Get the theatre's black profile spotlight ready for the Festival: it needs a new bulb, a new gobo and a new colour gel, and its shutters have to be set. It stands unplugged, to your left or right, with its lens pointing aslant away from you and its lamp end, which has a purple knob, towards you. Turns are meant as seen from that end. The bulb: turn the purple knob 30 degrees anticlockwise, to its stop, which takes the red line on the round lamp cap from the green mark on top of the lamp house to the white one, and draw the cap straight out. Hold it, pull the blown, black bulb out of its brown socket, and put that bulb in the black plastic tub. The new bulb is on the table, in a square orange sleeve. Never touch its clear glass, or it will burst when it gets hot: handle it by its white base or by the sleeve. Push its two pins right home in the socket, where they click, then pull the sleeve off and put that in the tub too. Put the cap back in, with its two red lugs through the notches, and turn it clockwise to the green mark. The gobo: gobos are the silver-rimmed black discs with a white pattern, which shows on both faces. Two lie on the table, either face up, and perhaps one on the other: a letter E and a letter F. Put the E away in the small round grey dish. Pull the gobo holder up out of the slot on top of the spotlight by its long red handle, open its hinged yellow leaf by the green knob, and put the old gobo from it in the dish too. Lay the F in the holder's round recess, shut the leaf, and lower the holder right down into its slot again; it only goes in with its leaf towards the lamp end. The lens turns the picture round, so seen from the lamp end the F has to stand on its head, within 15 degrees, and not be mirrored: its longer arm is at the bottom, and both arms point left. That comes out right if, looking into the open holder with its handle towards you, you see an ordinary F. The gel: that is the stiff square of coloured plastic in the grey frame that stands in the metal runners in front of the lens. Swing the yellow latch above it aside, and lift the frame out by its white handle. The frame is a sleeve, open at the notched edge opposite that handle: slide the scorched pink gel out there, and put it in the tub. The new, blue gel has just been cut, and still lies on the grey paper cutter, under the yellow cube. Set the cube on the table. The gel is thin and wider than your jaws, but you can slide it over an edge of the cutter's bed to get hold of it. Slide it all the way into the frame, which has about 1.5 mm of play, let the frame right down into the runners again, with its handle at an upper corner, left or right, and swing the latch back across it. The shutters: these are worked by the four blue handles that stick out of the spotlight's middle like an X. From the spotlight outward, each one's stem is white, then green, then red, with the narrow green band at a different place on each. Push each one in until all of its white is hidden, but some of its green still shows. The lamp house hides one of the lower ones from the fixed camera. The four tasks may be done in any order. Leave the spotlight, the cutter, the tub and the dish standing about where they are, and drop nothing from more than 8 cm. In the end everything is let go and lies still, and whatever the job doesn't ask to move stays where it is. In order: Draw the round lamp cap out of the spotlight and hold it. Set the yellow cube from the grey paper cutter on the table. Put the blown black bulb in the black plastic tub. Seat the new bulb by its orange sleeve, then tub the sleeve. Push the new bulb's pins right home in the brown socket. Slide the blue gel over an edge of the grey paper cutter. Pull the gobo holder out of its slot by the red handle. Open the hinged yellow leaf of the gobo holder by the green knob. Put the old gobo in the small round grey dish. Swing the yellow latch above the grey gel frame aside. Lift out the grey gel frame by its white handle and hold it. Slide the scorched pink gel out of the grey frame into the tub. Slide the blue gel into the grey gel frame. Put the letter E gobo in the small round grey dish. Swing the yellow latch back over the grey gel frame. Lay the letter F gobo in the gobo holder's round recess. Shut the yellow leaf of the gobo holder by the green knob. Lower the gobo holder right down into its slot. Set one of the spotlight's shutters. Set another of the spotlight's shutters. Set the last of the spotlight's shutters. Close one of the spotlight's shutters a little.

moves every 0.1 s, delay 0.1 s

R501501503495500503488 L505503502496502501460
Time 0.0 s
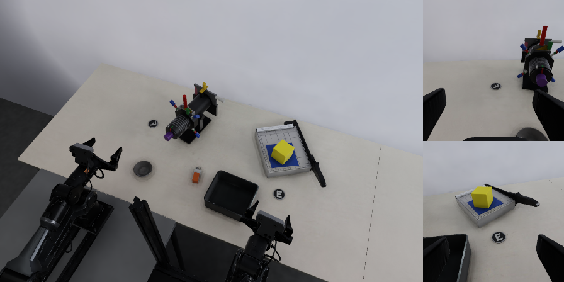C554 R554741357539530587590510457100 L411733417532519593594507466100

R501502506490500505488 L511505505491504502460
R503502513483499509494 L523510511484508503460
R504500520478499512500 L532510515480511503477
R506501529475499513500 L548515523479513503490
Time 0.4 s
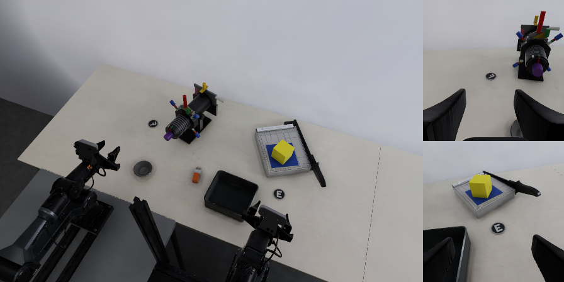C554 R554743359536544582589510455088 L415737419536533587591506460051

R507503536474500513500 L560520529478514503500
R510507545474502513500 L559520529484511502500
R513509552475503511500 L553517527489508501500
R516510562477504508500 L557520530494505500500
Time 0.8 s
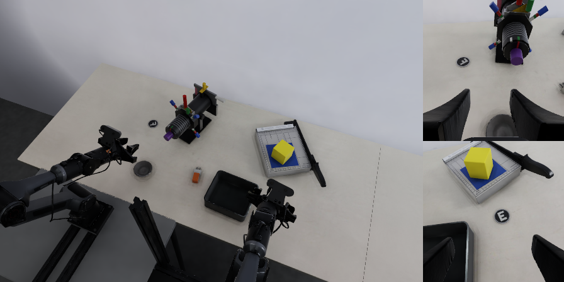C554 R557743371527571565587511452088 L432744426546555570584500445045

R517511570480506507500 L564524533496505501500
R519512576484508504500 L558522532500503502500
R520513578487510502500 L548518527503501502500
R521512579492512499500 L529509517503500501500
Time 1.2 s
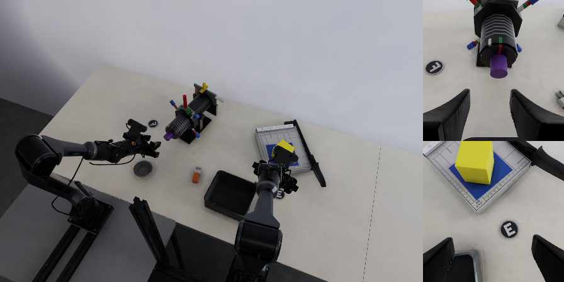C554 R563748395524586545583506444088 L451753436548561563580499441045

R521513579495513497500 L514503509
R518511565497512496500 L505500503
R515509552499510496500 L502500501
R509505528499506497500 L502500501
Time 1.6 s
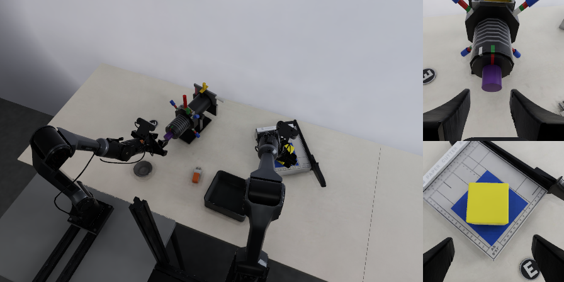C554 R569752420531588537575502434088 L455755438547560565581500441045

R505502512499503498500 L502500501
R503500502 L502500501
R502499500
hold
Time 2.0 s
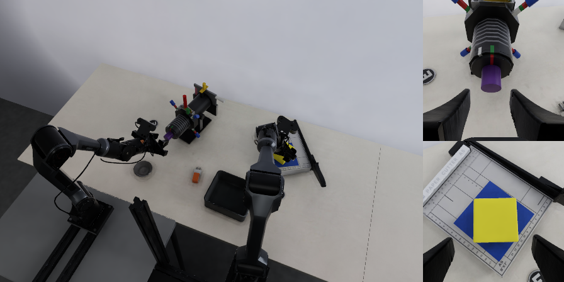C554 R570753425533587536572501431088 L456755439547560565581500441045

hold
hold
hold
hold
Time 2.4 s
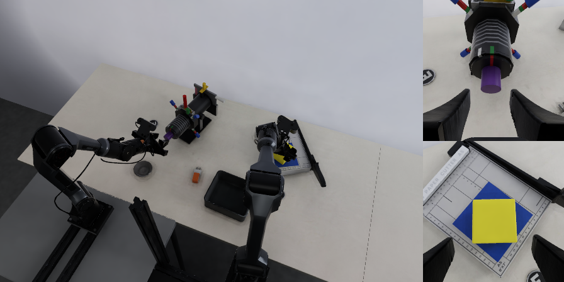C554 R571753425534587535572500431088 L456755439547560565581500441045

hold
R502505502 L503502503
R504509504 L506505507500500499500
R508517508 L510508513
R510522512501501500500 L513510517500500497500
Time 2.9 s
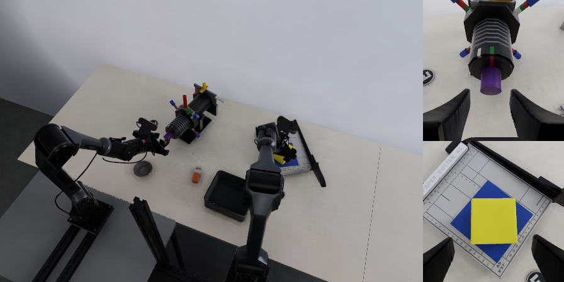C554 R571755425534588534572498431088 L457756440547560565581500441045

R513524514 L513509516
R515523514 L510508514
R513517511 L506506510
R511513509 L503504508
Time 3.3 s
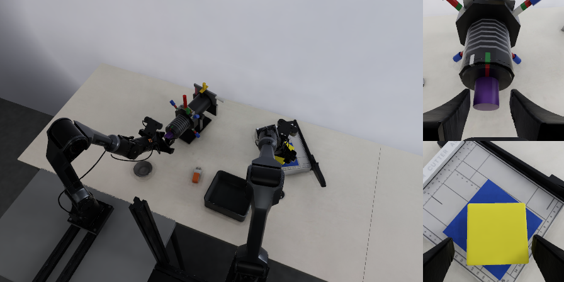C554 R573764428534588532572497431088 L462760444548559564580499440045

R508507507 L500502505
R507505506 L499500503
R506501505 L499499502
R505500504 L499499502
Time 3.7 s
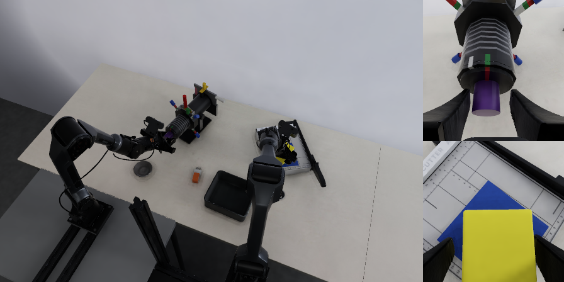C554 R575767430534588533572497431088 L462761445549559564580499440045

R505498503 L499499502
R504498502 L499500501
R504498502 L499500501
R504498502
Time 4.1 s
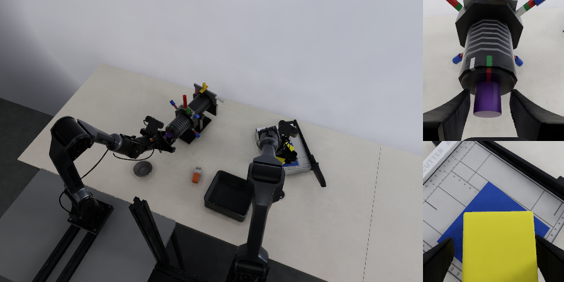C554 R575767430534588533572498431088 L462760446549559565580499441045

R504499501
R502499501
hold
hold
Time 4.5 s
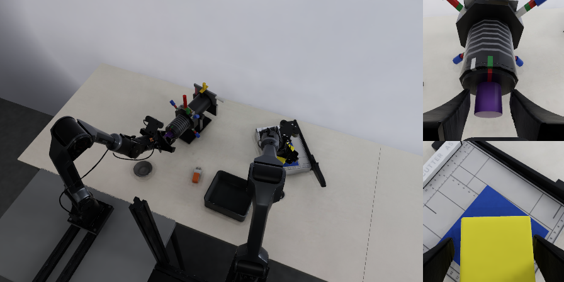C554 R576767431535587534572499430088 L462760446549559565580499441045

hold
R500500500500500500460 L500500500500500500460
R500500500500500500460 L500500500500500500460
R500500500500500500460 L500500500500500500470
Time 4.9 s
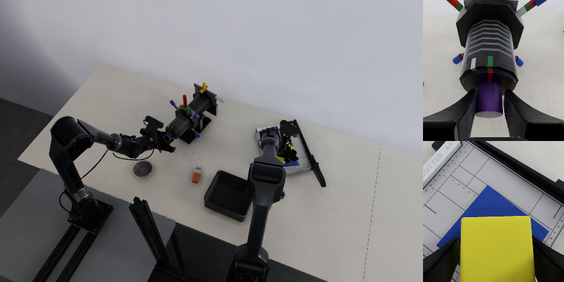C554 R576767431535587534572499430067 L462760446549559565581499441029

R500500500500500500460 L501500499500501500474
R500500500500500500460 L500500499500501500474
R500500500500500500460 L500500499500501500474
hold
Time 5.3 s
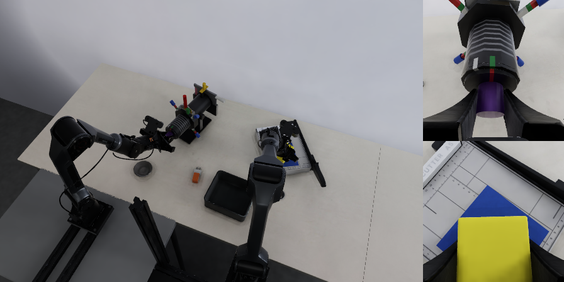C554 R576767431535587534572499430060 L462760446549559565581498441027

hold
hold
hold
L501500499499500498490
L501500499497500495490
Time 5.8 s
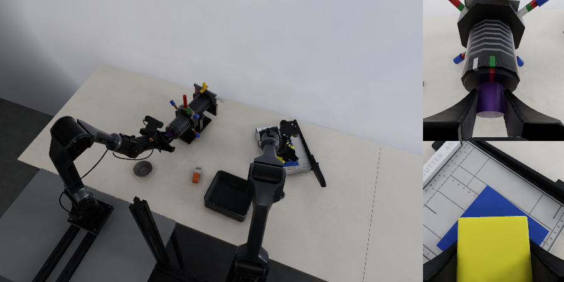C554 R576767431535587534572499430060 L462760446549559564581498441027

R501493500 L501500499493501490490
R502485500 L501500499490501487490
R517474506502502499490 L501500498489501485490
R532464510504504499490 L501500498488501484490
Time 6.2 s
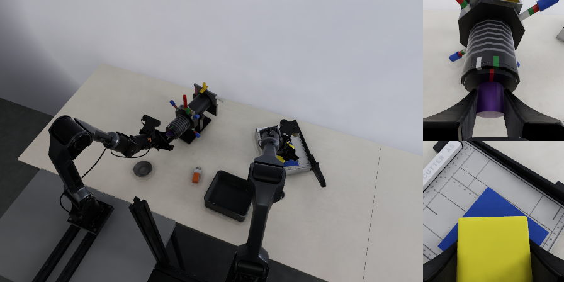C554 R577766431535587535572499430060 L462760446555558560579486441027

R553463514507506498490 L501499498488500483490
R567470514507506497490 L501499499488500483490
R576484509505506497490 L502499498488500483490
R579493504503506497490 L501499498488500483490
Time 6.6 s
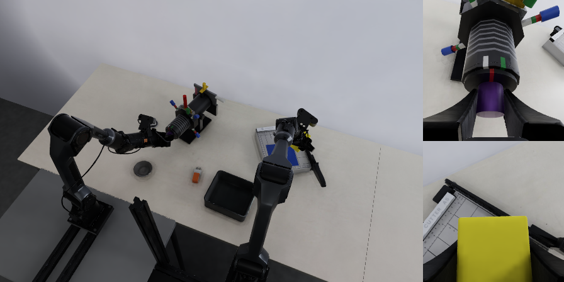C554 R594754437540582540567504426060 L462760446565555552575465444027

R577506494500505499490 L501499499490500485490
R574515486497504500490 L501499499492500488490
R566529474494503502490 L501499499495500492490
R559538466491502504490 L501499499497500496490
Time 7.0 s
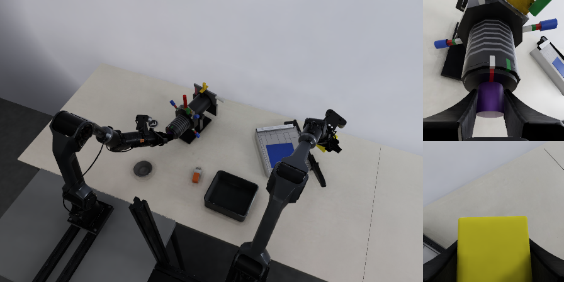C554 R620756436544581538562503422060 L462760446573550547569449449027

R543545465491501505490
R530547468492501506490
R514539481495500504490
R504531493498499502490
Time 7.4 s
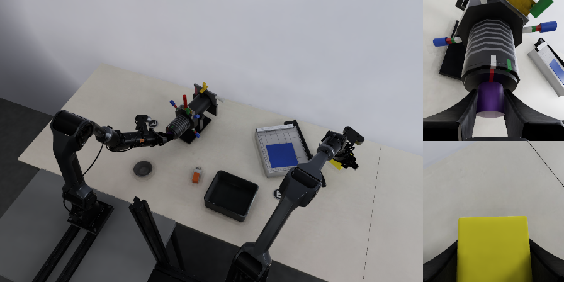C554 R635771424541587529560499420060 L462760445574549546568446450027

R499520501
R498512503
R498505503
R498502502
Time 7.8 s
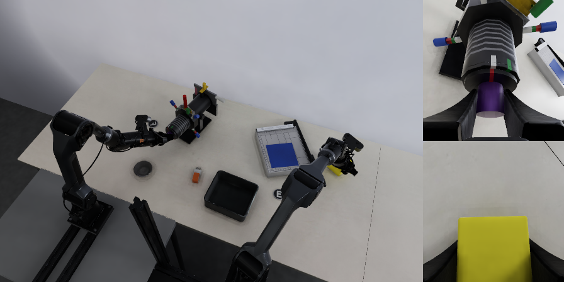C554 R636778422539587528560499420060 L462760445574549546568446450027

R498501502
R498501501
R498501501
R498501501
R498501501
R498501501
R498501501
R498501501
R498501501
R498501500
hold
R499501500499500501519 L499500498
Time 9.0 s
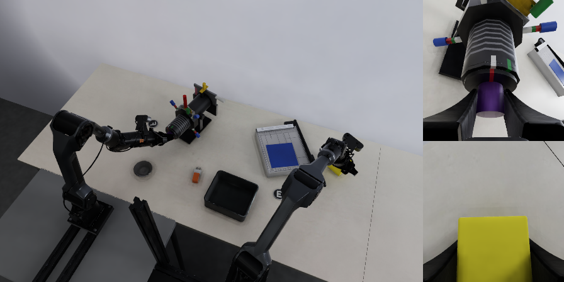C554 R636778423540587529560499420060 L462760445574549546568446450028

R499501500499500501519 L498500496501500501490
R499501499499500501516 L494500491
L490501487502500502490
R496490497 L485499481499500504490
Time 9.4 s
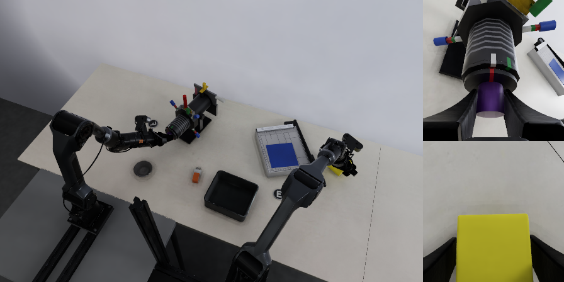C554 R636778423539588528561499420077 L462760444574549546568446450028

R492481494 L483497479497500505490
R477466490499497497500 L480493478493499508490
R465454488499493494500 L478492476489499510490
R447452491498484488500 L473494472490498509490
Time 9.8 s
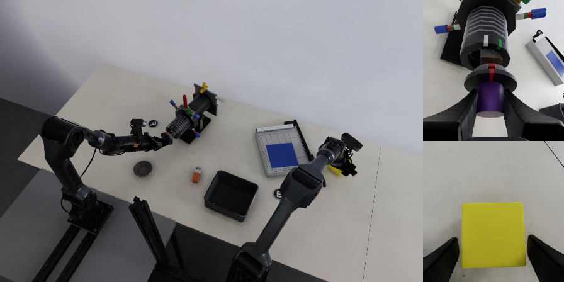C554 R631773420538588527562497422077 L458758437572554543569447451027

R437453496498477484500 L471494469493498507490
R430458499499471481500 L474496473500500505490
R427462499501468480500 L479498479505502505490
R426465499504465481500 L484495480517511508490
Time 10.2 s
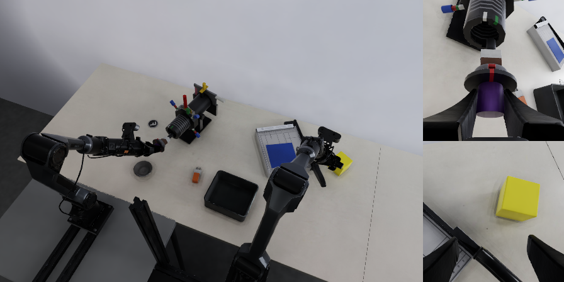C554 R610759417543583535579484440077 L451755427570561538571448453027

R424466499505464482500 L487491478527519511490
R422468499507462484500 L493488477536527513490
R421470498508461485500 L497487479540530514490
R409472498511455485500 L503487484541532514490
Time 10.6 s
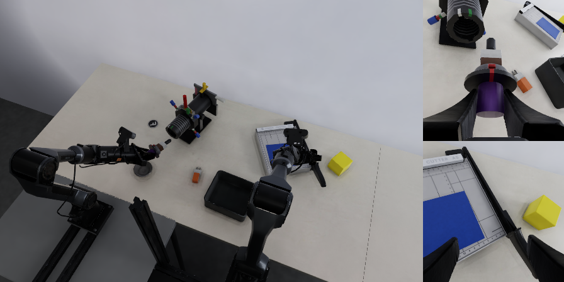C554 R585749416540573555592470474077 L448753419573557539561472426027

R398473497513450484500 L508487488541532514490
R408477497513455486500 L514487493541533513490
R423482497511463488500 L519487496540533512490
R427486496511465490500 L526486502540535511490
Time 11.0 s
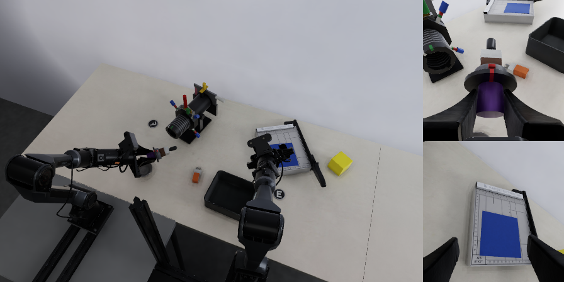C554 R555741415515561578588456517077 L451749414579551534530516406027

R422488495512463491500 L531486507539535510490
R414490494512460493500 L530489509533530507490
R411492493512457493500 L526492509527524505490
R410494492510456495500 L516496507516513503490
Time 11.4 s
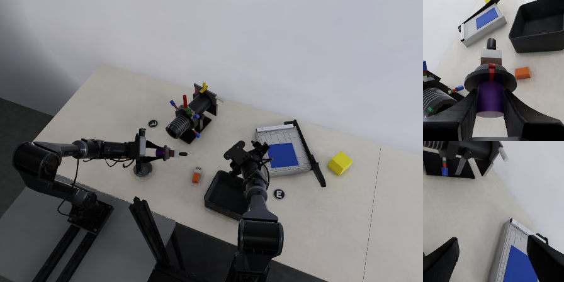C554 R531738414487552585571445544077 L460745416585547522491554416027

R410497490508456496500 L508498505508506502490
R410504489505455498500 L502500504503501501490
R410506489503455499500 L501500504
R425506491502462501500 L500500504
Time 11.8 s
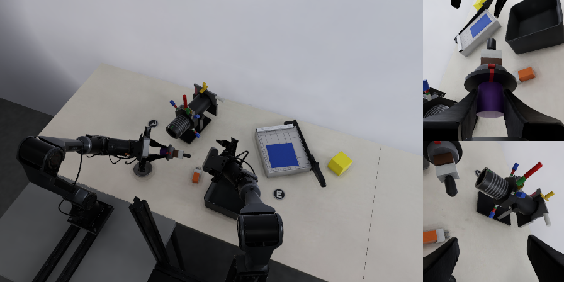C554 R502738412450547573539437567077 L463744416587547518483562423027

R440506491501469501500 L500500504
R466504494500482501500 L500500503
R483502496499491501500 L500500503
R494500498499497501500 L500501503
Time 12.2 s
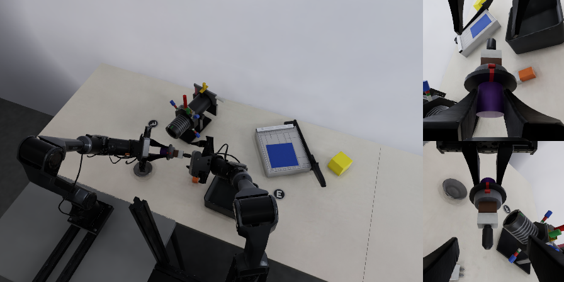C554 R485740410430546555517436575077 L463744416587547518483562424027

R497499499 L500501503
R497499499 L499500502
R497499499
R497500499
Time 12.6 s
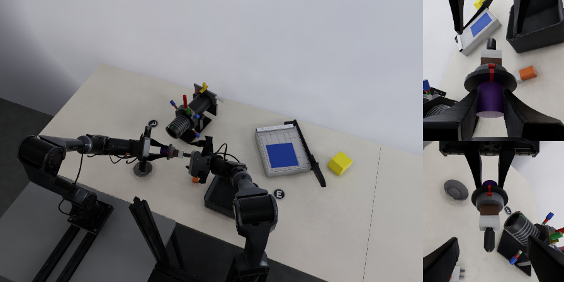C554 R484740410429546554516436575077 L463744417586547519483562424027

R498500499
hold
hold
hold
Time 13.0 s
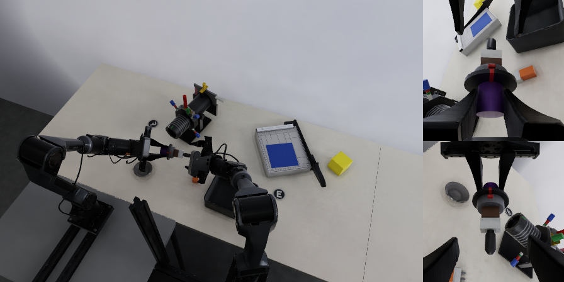C554 R484740409429546553516437576077 L463744417586547519483562424028

R496502502500500501468
R493504504500500501468
R487507508500500502481
R483508511
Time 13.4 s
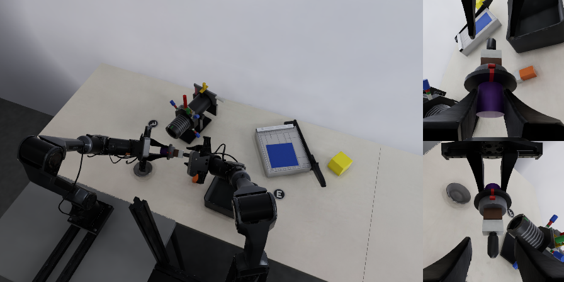C554 R482741410428546552516438577047 L463744417586547519483562423028

R484508512
R488507511501502501500
R494505510
R497504508
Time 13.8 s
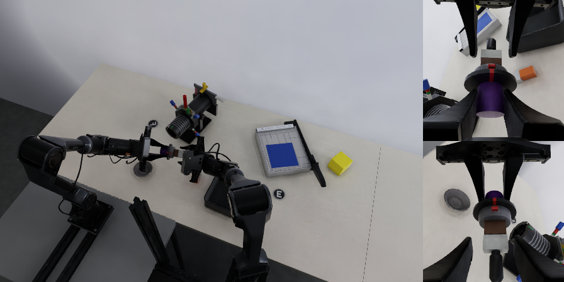C554 R476743412426544551517438577046 L463744417586547519483562423027

R500503506
R502502504
R503502504
R503501503
